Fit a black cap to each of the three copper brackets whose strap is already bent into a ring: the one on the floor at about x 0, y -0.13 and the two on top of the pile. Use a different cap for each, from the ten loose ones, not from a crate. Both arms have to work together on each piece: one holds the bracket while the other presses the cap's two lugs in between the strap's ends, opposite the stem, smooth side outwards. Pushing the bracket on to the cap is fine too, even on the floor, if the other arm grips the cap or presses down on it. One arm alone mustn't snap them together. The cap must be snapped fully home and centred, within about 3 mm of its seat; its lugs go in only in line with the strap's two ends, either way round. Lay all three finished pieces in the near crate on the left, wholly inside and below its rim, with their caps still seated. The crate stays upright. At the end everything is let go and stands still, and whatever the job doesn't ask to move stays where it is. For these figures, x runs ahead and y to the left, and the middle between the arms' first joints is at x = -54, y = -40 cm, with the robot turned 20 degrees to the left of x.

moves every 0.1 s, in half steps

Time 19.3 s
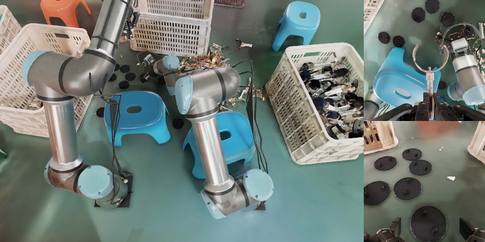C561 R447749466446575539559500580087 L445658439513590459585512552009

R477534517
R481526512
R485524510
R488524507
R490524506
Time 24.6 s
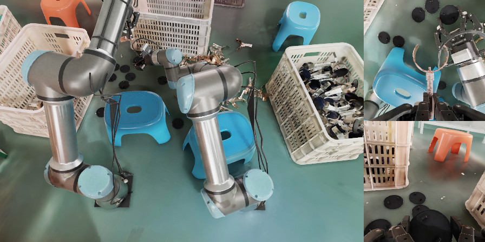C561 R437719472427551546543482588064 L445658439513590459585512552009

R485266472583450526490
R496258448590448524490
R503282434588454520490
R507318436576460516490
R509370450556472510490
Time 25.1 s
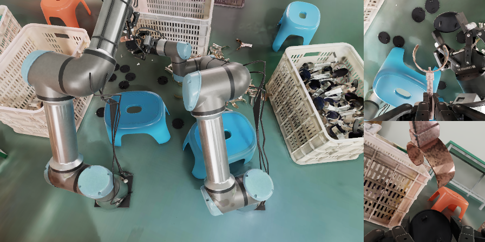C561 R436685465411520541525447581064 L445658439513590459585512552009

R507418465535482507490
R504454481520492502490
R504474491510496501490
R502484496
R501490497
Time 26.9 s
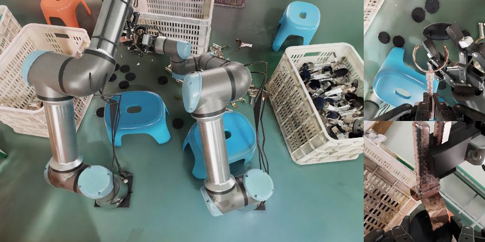C561 R434675460409512540525437574064 L445658439513590459585512552009

R479486489
R486492492
R490496492
R491498494
R493498493
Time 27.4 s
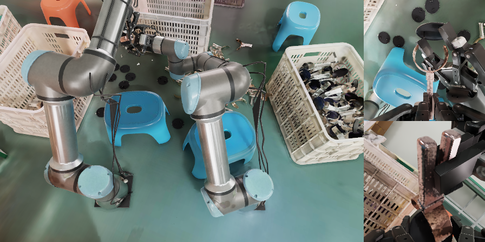C561 R431673459409512541525437573064 L445658439513590459585512552009

R493498493
R494500494
R495500496
R498500497
R498500497
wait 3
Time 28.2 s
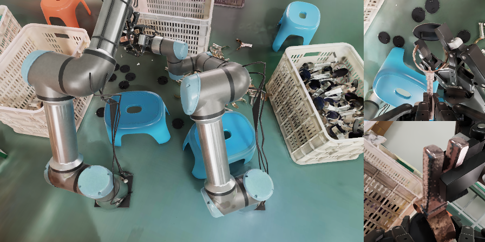C561 R430672458409511541525437573064 L445658439513590459585512552009

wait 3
R501498497
R503496493499498503490
R503496493
R505494492
R508492490
R509490487
R510488486
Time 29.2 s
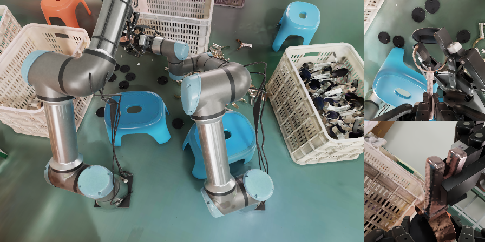C561 R431672457409511540525437573064 L445658439513590459585512552009

R512486485
R512486485
R509488487
R506492491
R503496493
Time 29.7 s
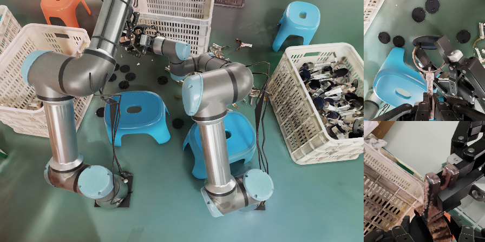C561 R432670455409511540525437574064 L445658439513590459585512552009

R501498497
hold
hold
hold
R499498498500500500523
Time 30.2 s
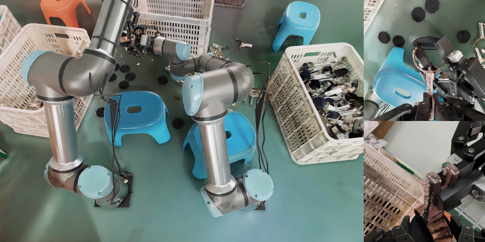C561 R432670455409511540525437574064 L446658439513590459585511552009

R499498498500500500523
R500498500500500500523
R498498501500500500523
R498498501500500500522
R498502501500500500508
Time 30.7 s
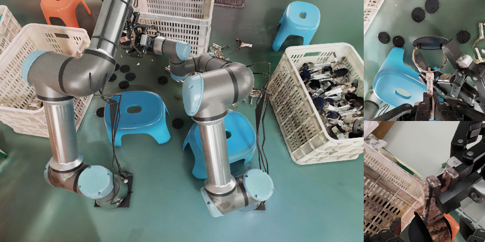C561 R432670454409511540525437574087 L446658439513590459585511552009

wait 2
L485488495
L459466483
L444454478
L451458481
L464468485
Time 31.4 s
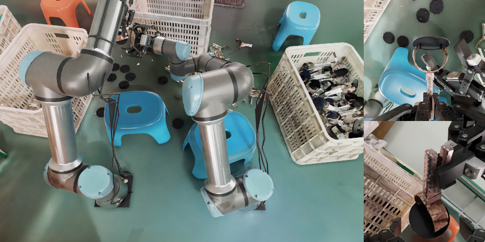C561 R432670454409511540525437574087 L441654438513590458585512552009

L480480491
L490488495
L493492497
L496494498
L497496499
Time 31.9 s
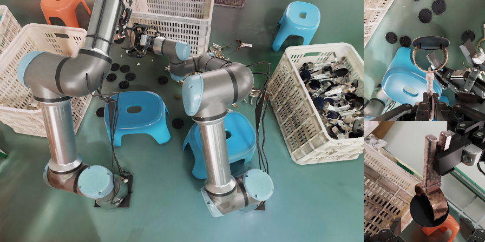C561 R432670454409511540525437574087 L439653437513590458585512552009

hold
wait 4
L492504505502500499492
L461508517510504496492
L418516535518510491492
L365522552529516486492
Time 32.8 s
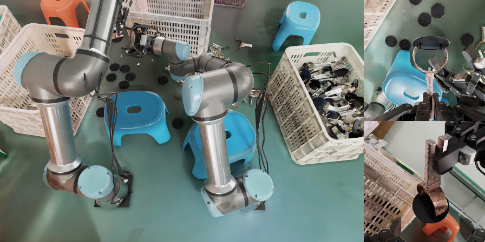C561 R432670454409511540525437574087 L434653439514591462586508551009

L310528562540524484492
L265532565548530486492
L306526548539524490492
L285526541542526495492
L270524529544528498492
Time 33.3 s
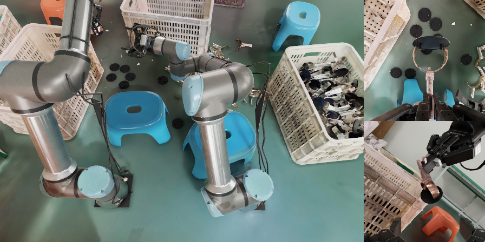C561 R432670454409511540525437574087 L404657447516597480592493539009

L251524517544530503492
L251522505545530507492
L277518494539526509492
L326512489530520510492
L385508490519512507492
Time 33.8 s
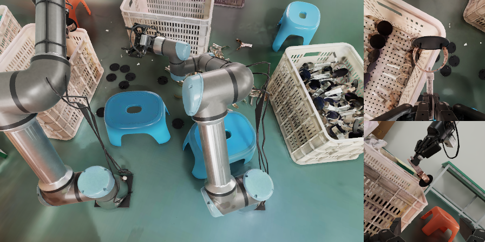C561 R432670454409511540525437574087 L373660449513599498596488525009

L434506492510508505492
L466504495506504501492
L485504498
L492502498
hold
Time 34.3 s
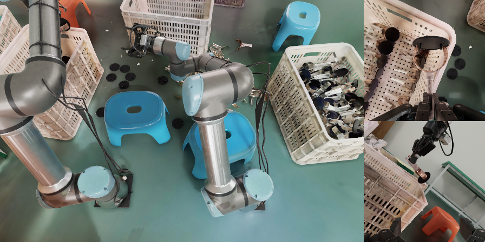C561 R432670454409511540525437574087 L364660448511599502597489521009

hold
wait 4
L496514505
L483552515499498503492
L463608528501498506492
L441672537501496509492
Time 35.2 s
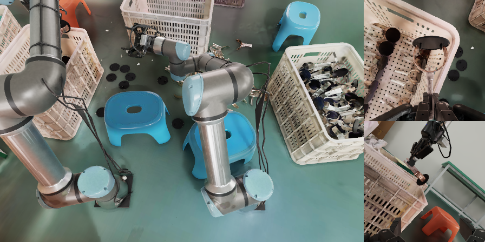C561 R432670454409511540525437574087 L362665449510599503597489521009

L424728536502494511492
L436692526502496511492
L432716512502494511492
L430726494502494511492
L431736480502494511492
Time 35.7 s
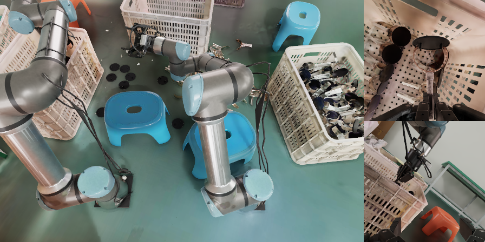C561 R432670454409511540525437574087 L352696453505600504597494524009

L438722468502494511492
L451678467501496509492
L467622474500498507492
L482574483
L489540490
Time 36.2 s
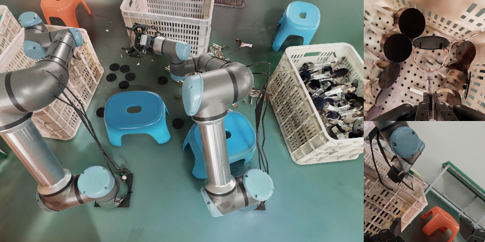C561 R432670454409511540525437574087 L345720449501600505597498526009

L495520496
L496512498
L497508499
L499506498
hold
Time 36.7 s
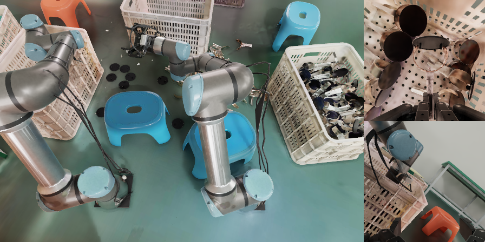C561 R432670454409511540525437574087 L345722449500600505597499526009

hold
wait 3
R505514508493504500500
R521554527473516498500
R551618551443536496500
R589694567415560492500
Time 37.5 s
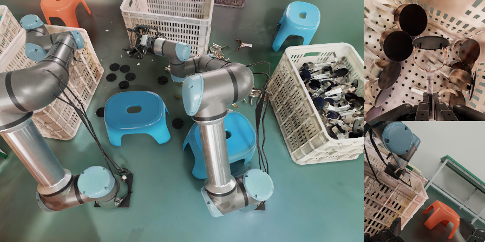C561 R434676457412516544529445578087 L345723448500600504597499526009

R632762564391582488500
R614722546410570488500
R644758523403580485500
R611690508430560487500
R640720486424570484500
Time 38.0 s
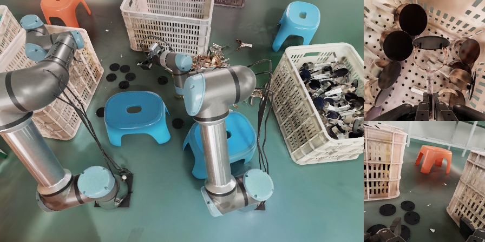C561 R452711464434546559558482580087 L345723448500600504597499526009

R658730462423576480500
R632684462440560483500
R633674449443560481500
R608634454457546484500
R579592464469534489500
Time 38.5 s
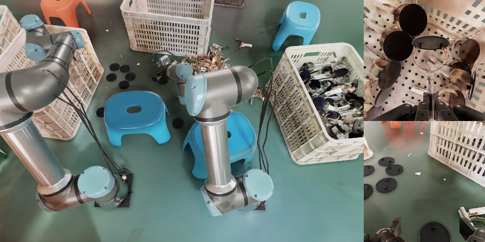C561 R472738459458570557580498561087 L345723448500600504597499526009

R551558475481520493500
R529532486490512495500
R515516493495506496500
R508508497
R505504497
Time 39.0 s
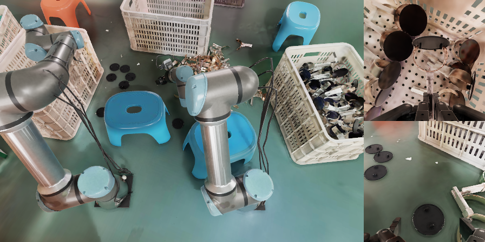C561 R477744457463574556583500555087 L345722448500600504597499526009

hold
hold
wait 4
R496506505 L500510500
R493512511 L500518500
R489518516 L500530500
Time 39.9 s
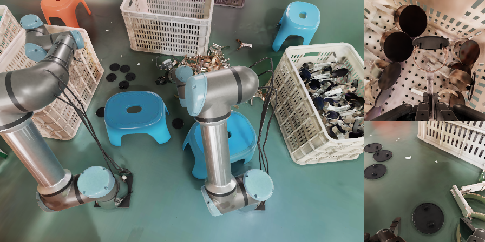C561 R477744457464575556584499555087 L345723449500600505597499526009

R487526520 L500542500
R486530523498500501494 L501548497
R484532524498500501494 L501552497
R484534524500500500492 L501552497
R484534524 L501554497
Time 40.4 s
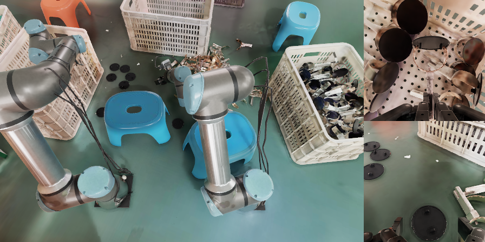C561 R475748459464575556584500555083 L345728449500600505597499526009

R484536524500500500494 L501552497
R486536523 L501552497
R487534520 L501548497
R490532518 L501544497
R492530514 L501534497
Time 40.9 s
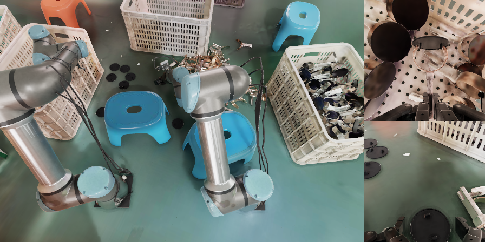C561 R473752463464575556584500555078 L345735449500600505597499526009

R493530511 L501524497
R495524508 L501516497499500498515
R497518507 L501512497499500498515
R498512504500500500460 L501510497499500498515
R499506503500500500460 L501506497500500500515
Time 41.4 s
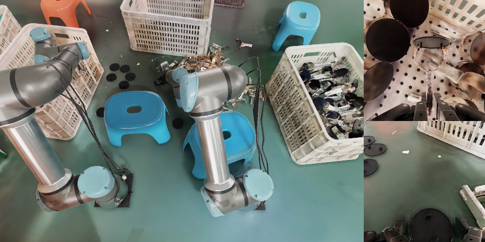C561 R472755464464575556584500555078 L345738449500600505597498526019

R501502502500500500460 L499492498500500500509
R501498502 L500478500
R501494502500500500460 L500466500
R500492500500500500460 L498456501
R500490500500500500460 L498452504
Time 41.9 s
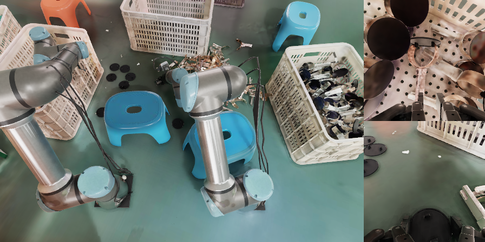C561 R472755464464575556584500555065 L345736448501600504597498526024

R500488500500500500460 L498454504
R501488502 L499458503
R500488500 L499460503
R500488500 L499462503
R500488500 L499464503
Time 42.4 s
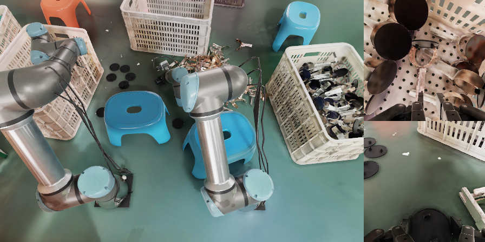C561 R472754464464575556584500555065 L345731448501600504597498526024

R500490500 L499466503
R500490500 L499468503
R500492500 L499472503
R500490500 L499476503
R500488500 L499482503
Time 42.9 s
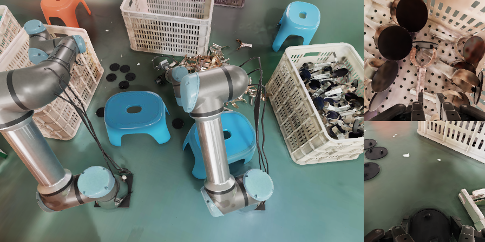C561 R472753464464575556584500555065 L345728448501600504597498526024

R500488500 L499484503
R500486500 L499486503
R500488500 L499488503
R500488500 L499490503
R500488500 L499492503
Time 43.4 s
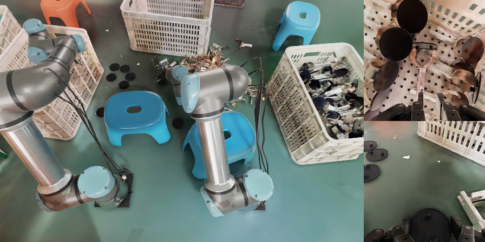C561 R472751464464575556584500555065 L345727448500600505597498526024

R500490500 L499496503
R500490500
R500492500
R500492500
R500490500
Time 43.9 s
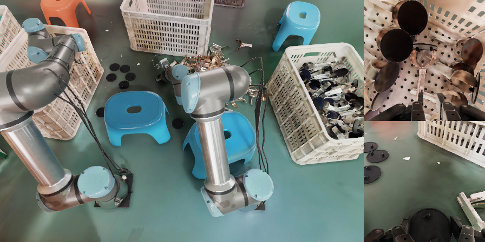C561 R472750464464575556584500555065 L345726449500600505597498526024

R501490502
R501490502
R501490502
R501490502
R501490502
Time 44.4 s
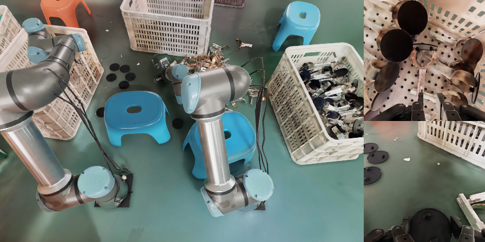C561 R472749464464575555584500555065 L345726449500600505597498526024

R500492500
R500494500
R500496500
hold
hold
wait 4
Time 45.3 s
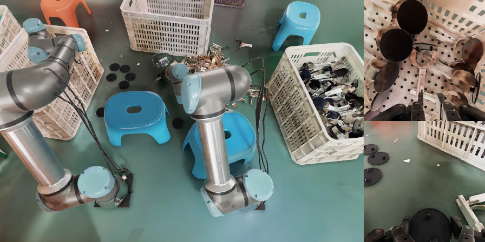C561 R472748464464575556584500555065 L345727449500600505597498526024

R515478517502500499490
R554414560510502494490
R616318616521504484490
R608326612522504486490
R669236642528508477490
R635290606524506482490
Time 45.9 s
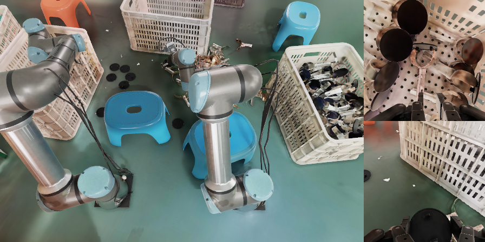C561 R486726478470572563584490553065 L345727449500600505597498526024

R605338578518504487490
R660262586524506478490
R628310564517506482490
R702206569527510471490
R663262549521508477490
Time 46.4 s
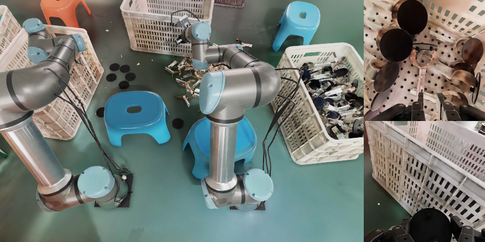C561 R508693490479567571584475548065 L345727449500600505597498526024

R626318532517506482490
R669258517520508476490
R632312507516506480490
R679244492520510471490
R638300487514508477490
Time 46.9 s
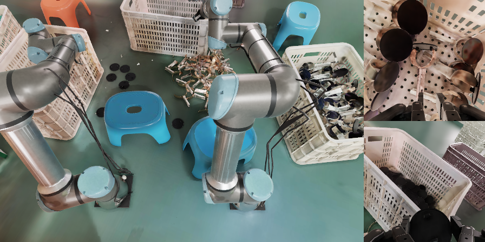C561 R531660493489562578582461542065 L345727449500600505597498526024

R650280472515510474490
R628312467512508478490
R593360472509506485490
R561408481507504489490
R533448489504502495490
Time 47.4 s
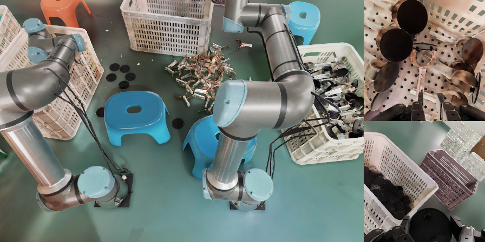C561 R547636490498558582579451536065 L345727449500600505597498526024

R516474495
R508486497
R504492500
R503496501
hold
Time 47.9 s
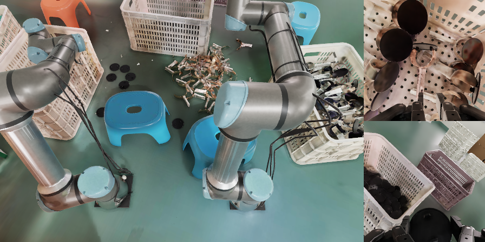C561 R549633489499557582579450535065 L345727449500600505597498526024

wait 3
L504488507500496500500
L511454526502486496500
L522404550506470494500
L538348573510454489500
L553296587512440485500
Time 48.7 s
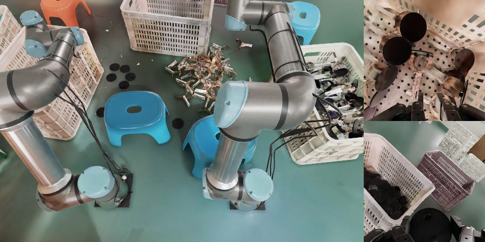C561 R549633489499557582579450535065 L347717454502600507593496536024

L567258588513432483500
L556304566509446485500
L562296553508444483500
L563302541507446484500
L563310529507448484500
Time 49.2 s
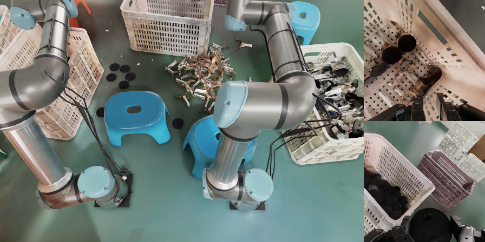C561 R549633489499557582579450536065 L356685464507599513577486562024

L554342518505456485500
L537390510504470491500
L524434504503482493500
L513466501501492497500
L506484501
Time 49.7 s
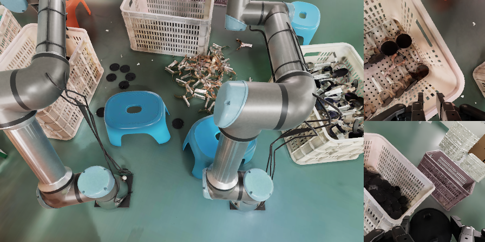C561 R549633489499557582579450536065 L361669466510598517566481573024

L503492501
L501496502
hold
hold
L501504502
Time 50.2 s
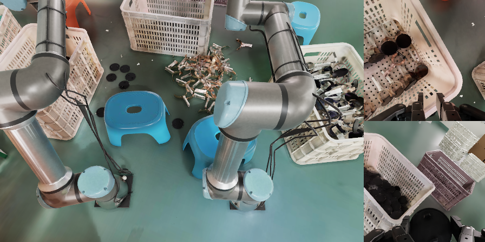C561 R549633489499557582579450536065 L362668466510598517566481573024

L500506500
L500504500
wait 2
L513508506
L551520525498504501500
L613540552498510504500
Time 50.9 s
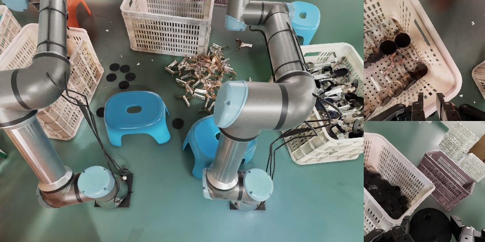C561 R549633489499557582579450536065 L364670467510598516566481573024

L688564578495518508500
L768588596496526512500
L730574577496522509500
L788590575496528512500
L718568550498520508500
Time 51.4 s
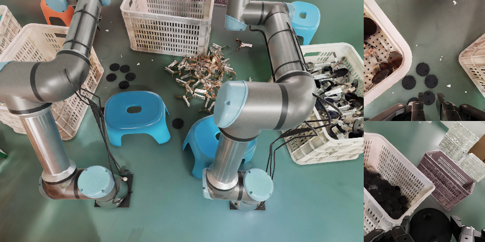C561 R549633489499557582579450536065 L393679478507599513574486566024

L784586546499526513500
L719566530499520510500
L796588520500528512500
L731568511501522509500
L807590492501528513500
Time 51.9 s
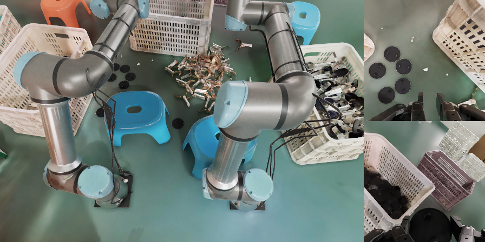C561 R549633489499557582579450536065 L436693484503599512583491555024

L736570489502522511500
L803588463503528512500
L731568466504522510500
L787584438505526511500
L720564447505520508500
